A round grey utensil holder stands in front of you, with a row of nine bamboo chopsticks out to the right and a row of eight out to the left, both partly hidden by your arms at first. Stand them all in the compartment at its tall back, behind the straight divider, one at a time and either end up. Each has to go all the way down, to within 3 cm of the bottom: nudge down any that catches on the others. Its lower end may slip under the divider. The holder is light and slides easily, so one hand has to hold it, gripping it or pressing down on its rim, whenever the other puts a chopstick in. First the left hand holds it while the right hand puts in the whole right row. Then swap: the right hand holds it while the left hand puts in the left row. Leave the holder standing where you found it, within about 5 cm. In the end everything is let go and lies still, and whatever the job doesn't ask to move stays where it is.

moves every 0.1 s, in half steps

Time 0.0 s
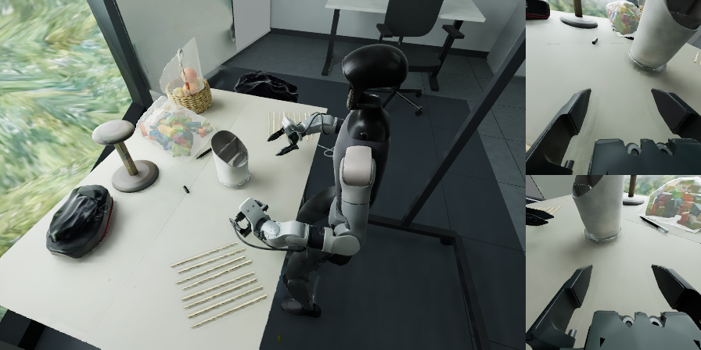C546 R508678454413537468466501594084e593656456 L481682384439532572571482568083e554661343

R500490500506498498500 L500496500
R498480501510498497500 L500490500
R494464506526494490500 L501476502
R489454512539492485500 L501464502
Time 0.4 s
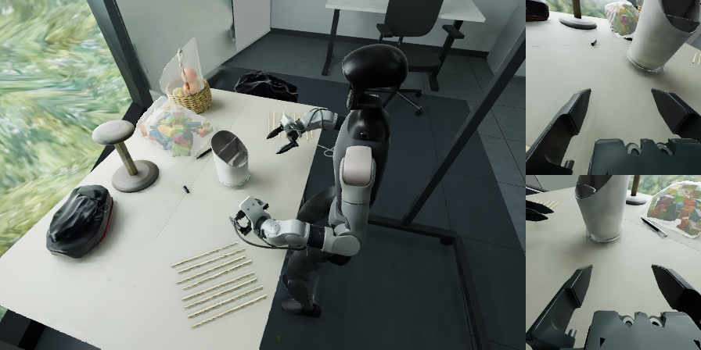C546 R507674454415543468462493592084e591654460 L481679384439532572571482568083e554660343

R486456521557488475494 L506448504501500502486
R485468526565488468494 L509440510501500502486
R486488536571488460477 L515430520499504504466
R491504543569490455480 L519426527498506507472
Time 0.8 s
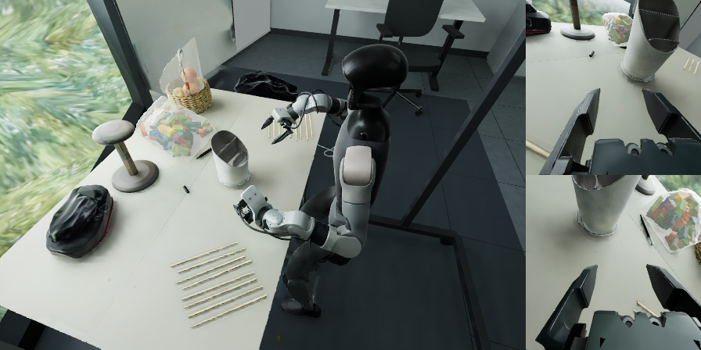C546 R503666458427566481448465578064e578643472 L483669387439532573572484567051e553659341

R495518550568488449466 L524426536497510511460
R499526557566488443475 L528428541498510513469
R506532563562486438469 L527438546497512516469
R511536568559484435480 L526448548497512516483
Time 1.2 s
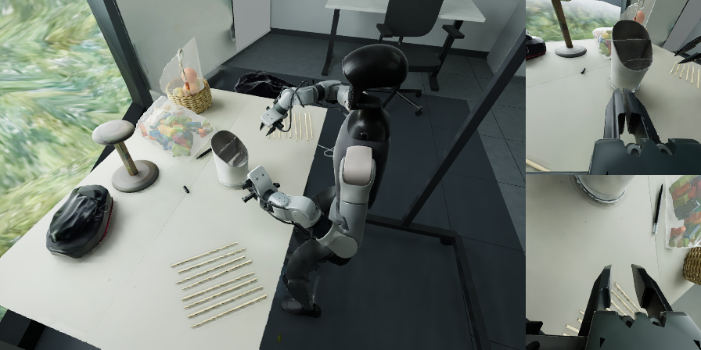C546 R501667464453588503426459553022e561627477 L487657394441527576578491563001e550659341

R518538574550478433488 L519462546496510514500
R520536574543472431500 L515474548495510510500
R523534564530464436500 L507488542496508508500
R525530557520458443500 L503498535497506505500
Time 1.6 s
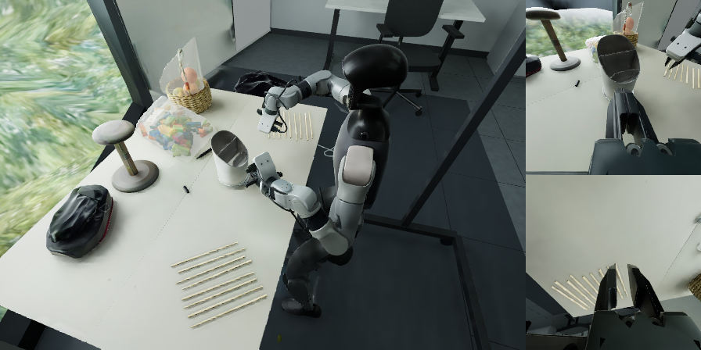C546 R505674473489598517405485527014e552620474 L489652402444525579582498558000e546659343

R523524545509460457500 L497504522
R514518531502462468500 L492502513
R504510520498474482500 L494502506e492494494
R498506513499484492500 L494502502e494492489
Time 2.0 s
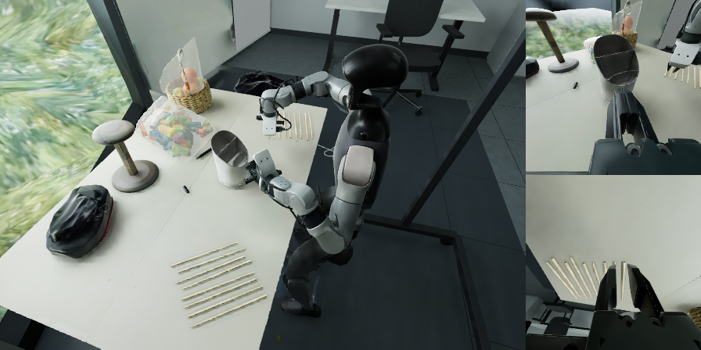C546 R509679477506599516400505505014e550620473 L488652404444525579582500558000e544659343

R494498508500494500500
R492494509e495488497
R490490509e495486497
R490490507
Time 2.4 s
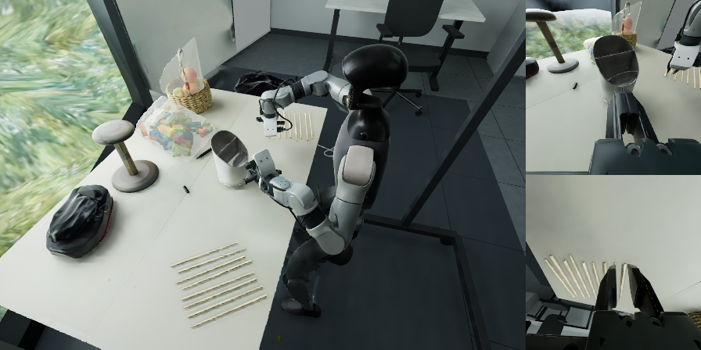C546 R510680477507598516400507501014e550619473 L488652405444524579582500558000e544658342

R490490509501504504500
R489486510502504506500
R490488507502504506500
R492492502
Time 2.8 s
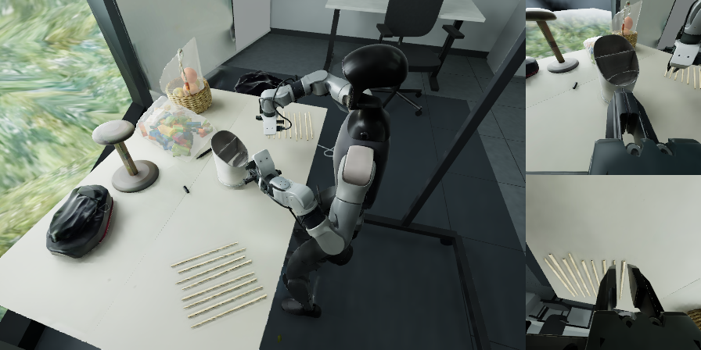C546 R509679478506598517400506503014e550619473 L488652405444524579582500558000e544658342

R494494502
R496496501
hold
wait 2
R499504504
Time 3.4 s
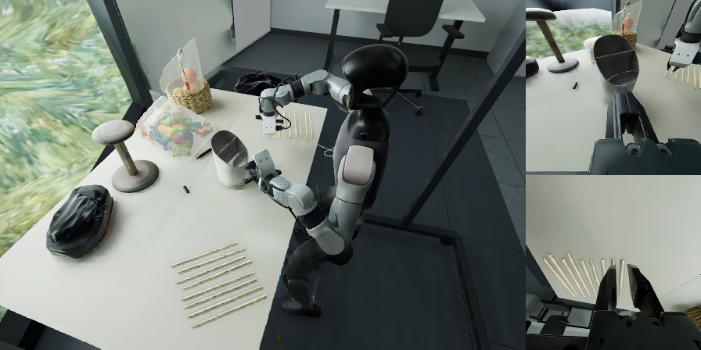C546 R508679478505598517400505504014e550619473 L488652405444524579582500558000e544658342

R501508508
R501510508
R502514508
R501516510
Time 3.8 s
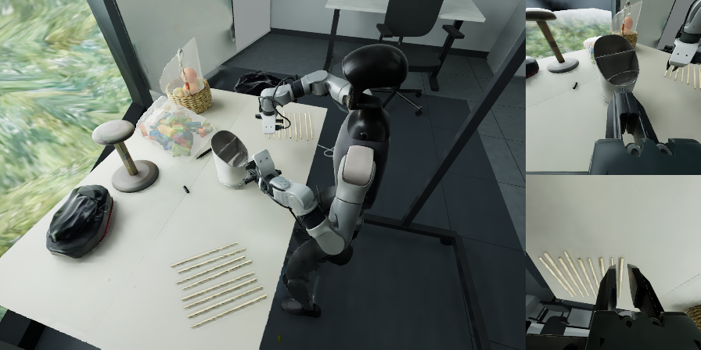C546 R508680480504598517400504504014e550619473 L488652405444524579582500558000e544658342

R502516508
R502516508
R503516510
R502514508
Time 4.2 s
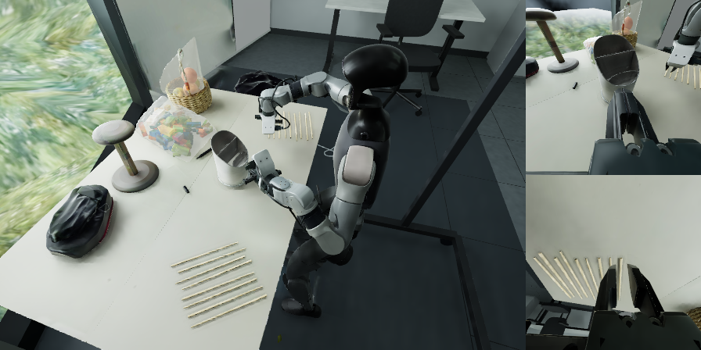C546 R507681481504599516400503504014e549620473 L488652405444524579582500558000e544658342

R505516509
R505518509
R505516509
R505516509
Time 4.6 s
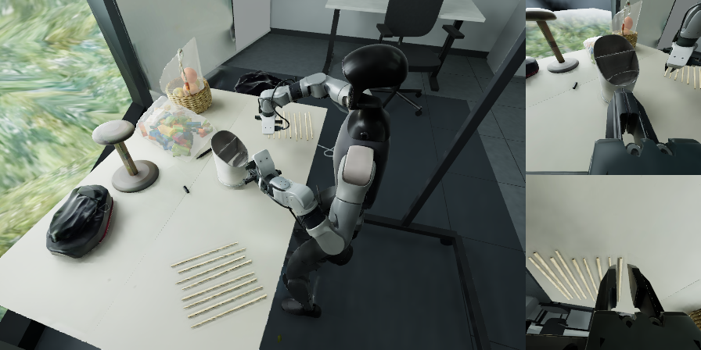C546 R507683483504599516400503504014e549621472 L488652405444524579582500558000e544658342

R504516511
R506516511
R506516511
R506518513501500496500
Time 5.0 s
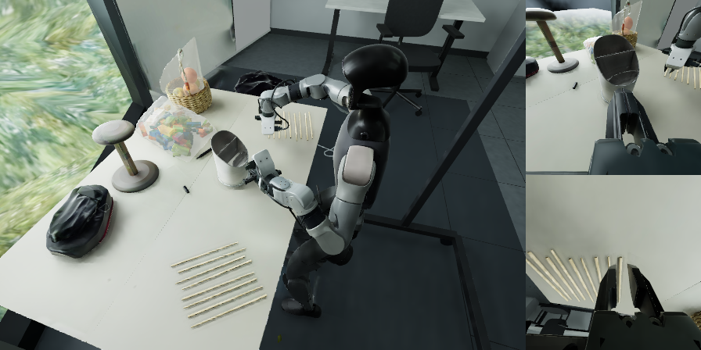C546 R507685484504599516400503505014e549622472 L488652405444524579582500558000e544658342

R506516511
R504516511
R506516513
R506516511
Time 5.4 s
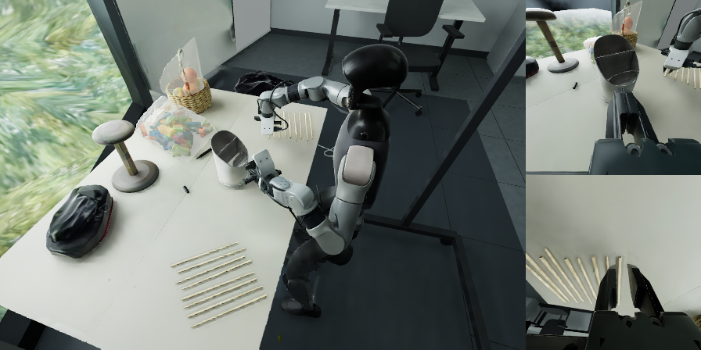C546 R507686486504599515400504505014e547623471 L488652405444524579582500558000e544658342

R507516508
R506518504
R508518504
R508518504
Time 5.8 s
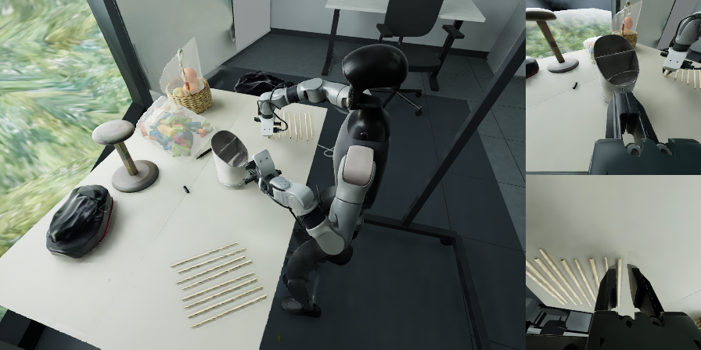C546 R507688486504599515400503505014e547625470 L488652405444524579582500558000e544658342

R507520502
R507520502
R508520504
R508518506
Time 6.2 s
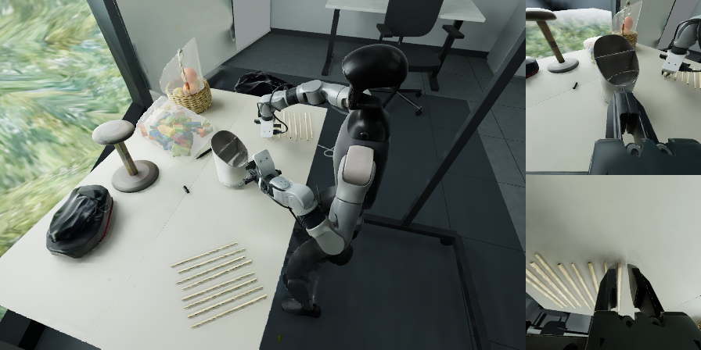C546 R507690486504599515400503505014e546626469 L488652405444525579582500558000e544658342

R508518506
R508518504
R500500500500500500500
R500500500
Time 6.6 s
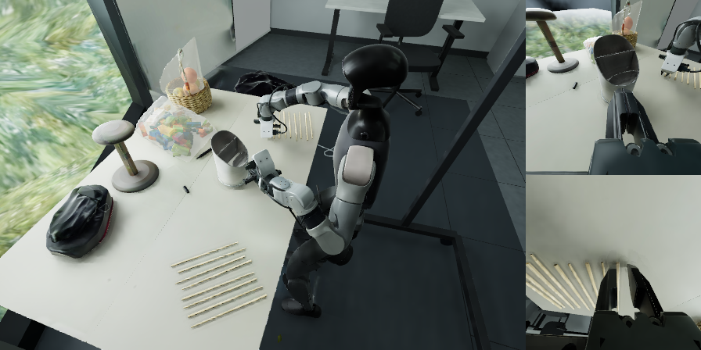C546 R506691487503599515400503505013e546626469 L488652405444525579582500558000e544658342

R504502499
R503502501
R504504499
R504504499
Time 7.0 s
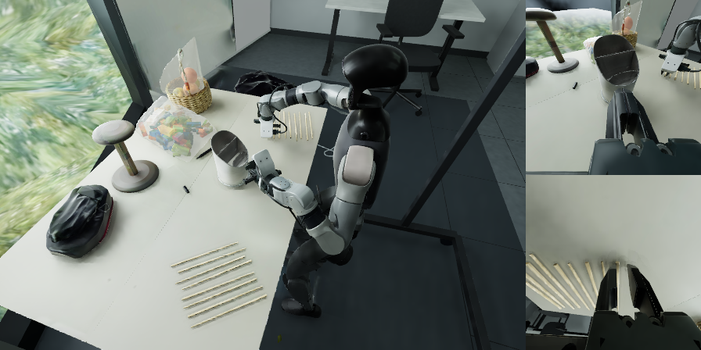C546 R506691487503599515400502505013e546626469 L488652405444525579582500558000e544658342

R504504499
R504504499
R504502501
R504502501
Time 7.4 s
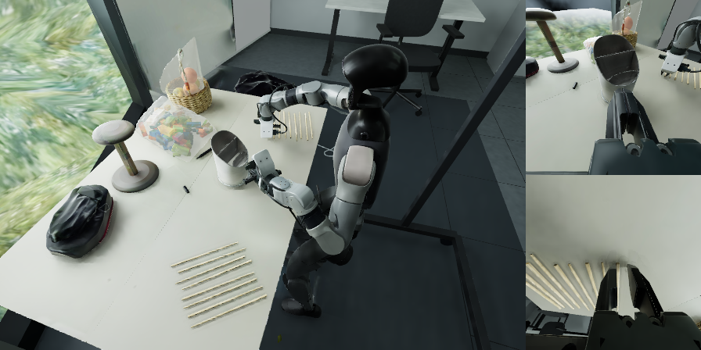C546 R506691486503599515400503505013e546626469 L488652405444525579582500558000e544658342

hold
hold
hold
R503502501
R503504501
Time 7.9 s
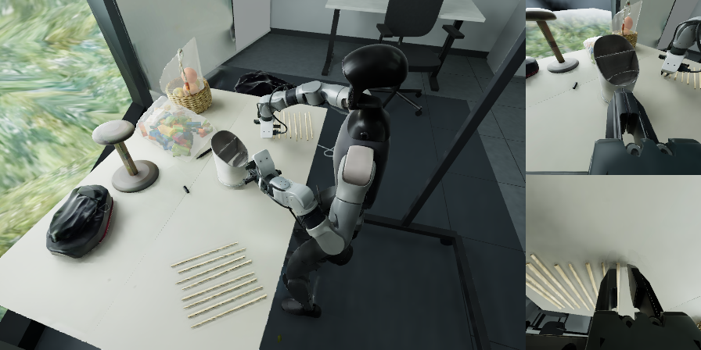C546 R506691486503599515400503505013e546626469 L488652405444525579582500558000e544658342

R503504501500500500487
R501504502500500500487
R503504501
R503504501
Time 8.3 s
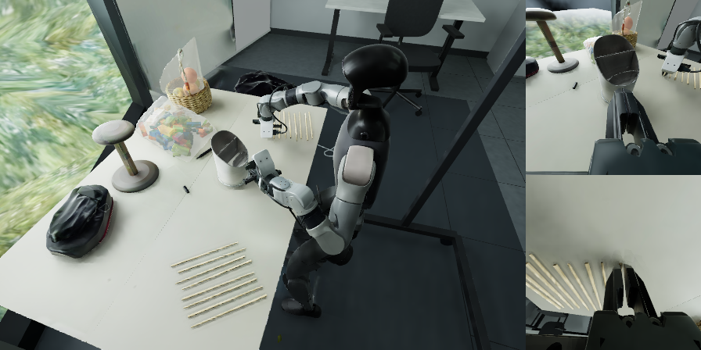C546 R506691487503599515400502505003e546626469 L488652405444525579582500558000e544658342

R502504499
R502504499
R497490497498502501498 L496500506
R490476495495504504498 L493500511
R483444478489510510498 L481502525
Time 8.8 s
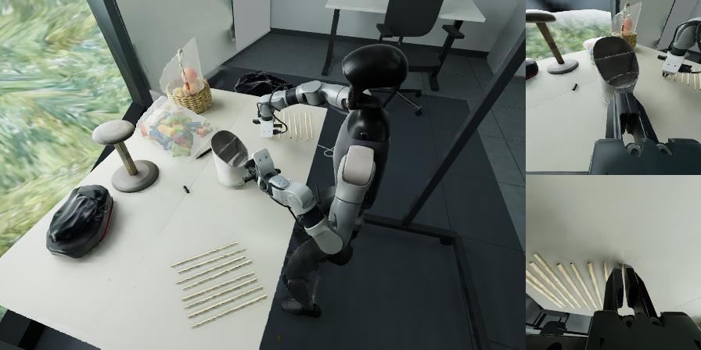C546 R506689486504599514400503506003e546625469 L487652406445524580582500557000e542658344

R469412464483514518498 L474504536
R468386435474518525498 L468508544
R472374412467518529498 L466512545
R478366398464518531498 L465520543
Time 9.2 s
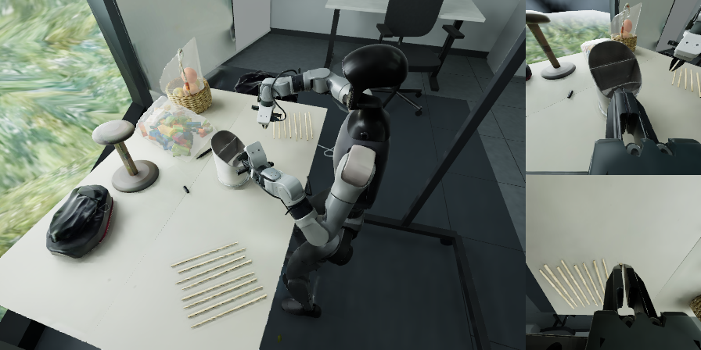C546 R503671478491600501402491519003e552616474 L482652414445524580582499557000e536659349

R480364391462516531498 L465526541
R481364388457514531498 L476534529
R481364390455514531498 L483540518
R481364390454514532498 L492536509
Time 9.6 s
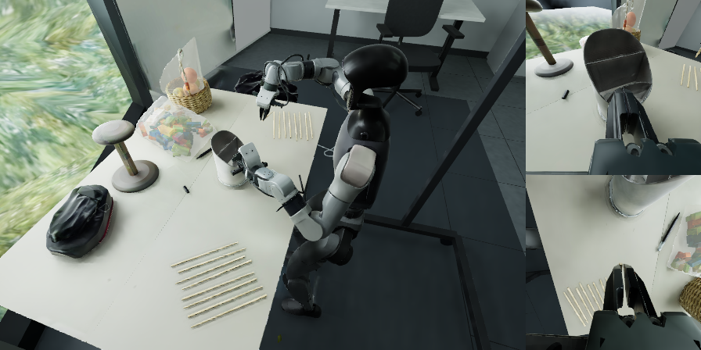C546 R499648459474594479407482533003e555609475 L478658418444525579582498558000e534659353

R482364392452516532498 L496532508
R478366398450516533498 L500524506
R476366399448516534498 L499518504
R467368399444514535498 L501512504
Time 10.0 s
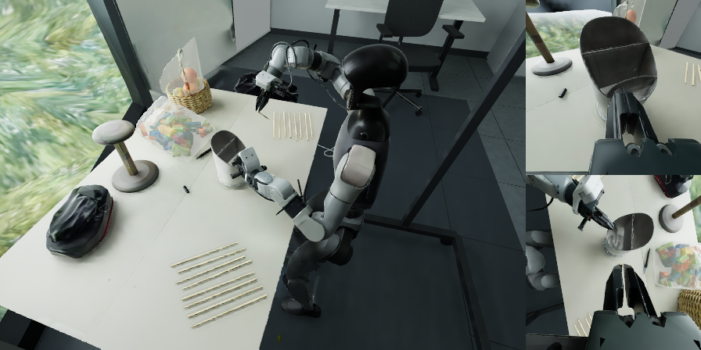C546 R495627441455578457415478548003e553605474 L477662419444523580582499558000e536660353

R465368404440516534498 L503514501
R452370415435516534498 L503514501
R443372426433518534498 L503514501
R420390452435518532498 L503514501496502495500
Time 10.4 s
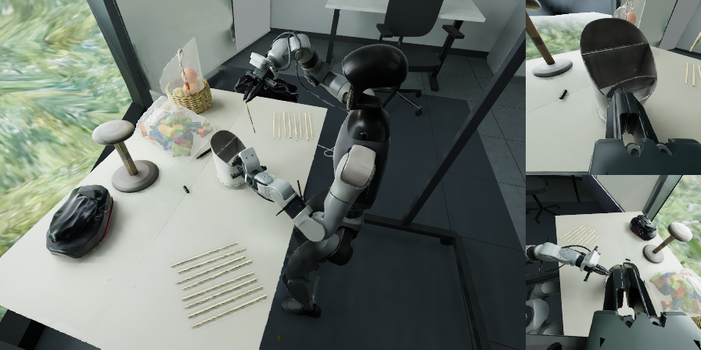C546 R485608426438549439425484564003e545607468 L477662419444522580582500558000e536660353

R404406476436518529498 L504514499496502495500
R402432509449514525498 L504514499496502495500
R408454528462512521498 L502514499
R435472532480508515498 L502514499
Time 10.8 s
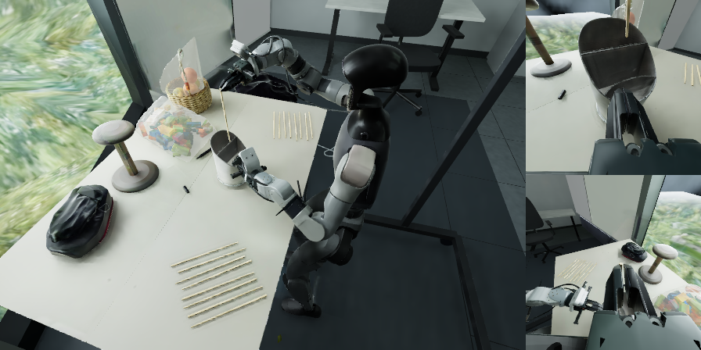C546 R468600426428523434432498573003e539610463 L477662420445522580582499557000e536660353

R459484522489504512498 L501512497
R482482510497502509498 L501510497
R496482499499500509498 L501510497
R502484493502498506498 L501510497
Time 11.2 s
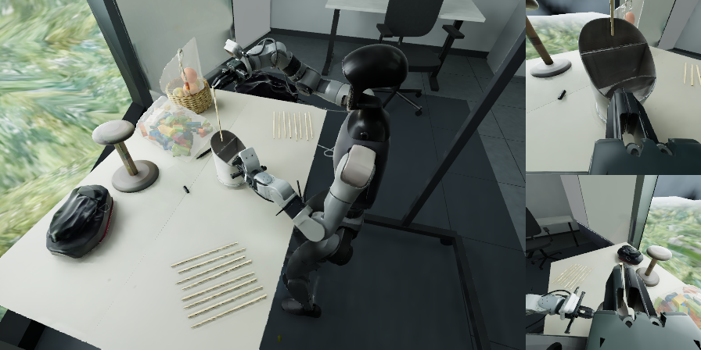C546 R464600429426519435434499575003e538610461 L477662420445522580582499557000e536660353

R503482491502498506498 L502510499
R504482492502498506498 L501510497
R504482492500498506498 L501510497
R502486493 L502510499
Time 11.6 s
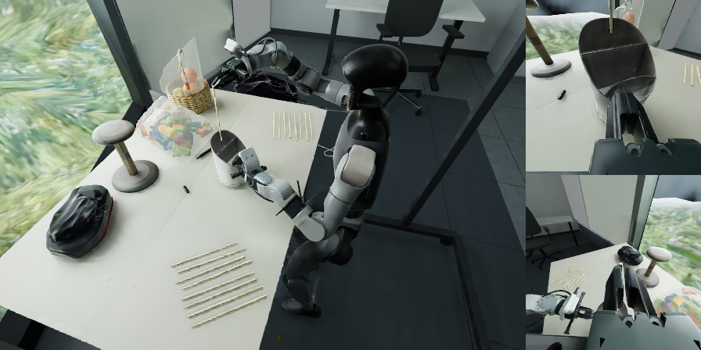C546 R464599429427519435433498575003e538610461 L477662420445522580582499557000e536660353

R503488495 L501510497
R501492497 L501510497
R502496499 L502510499
R500498500 L501510497
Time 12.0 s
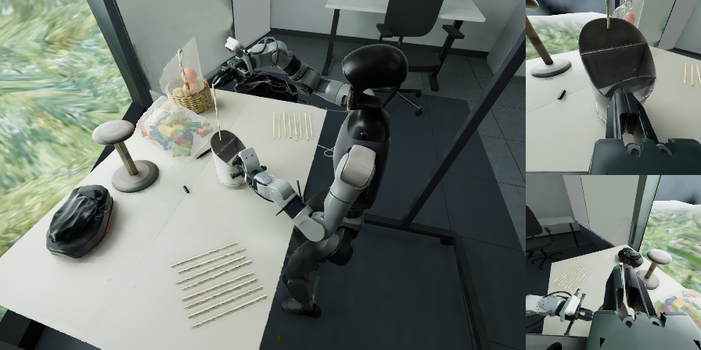C546 R465598428427517434433497574003e537610461 L477662420445522580582499557000e536660353

L501510497
L502508499
L501510497
R497518503 L501510497
R495536504501500497498 L501510497
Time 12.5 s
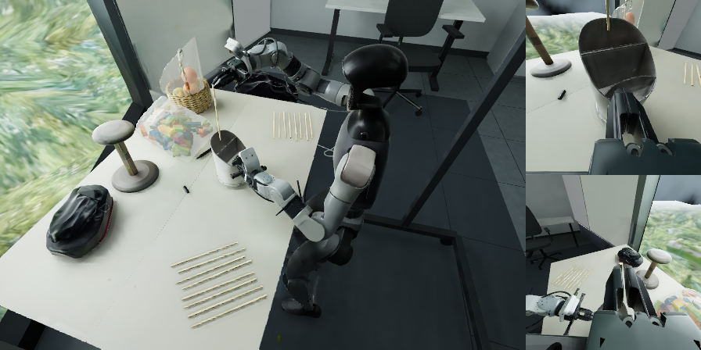C546 R464600429427518435433497574003e537612461 L477662420445522580582499557000e536660353

R489572497504500494498 L502510499
R482598491508500491498 L502510499
R478618484511500488498 L501510497
R476620483511498490498 L501508497
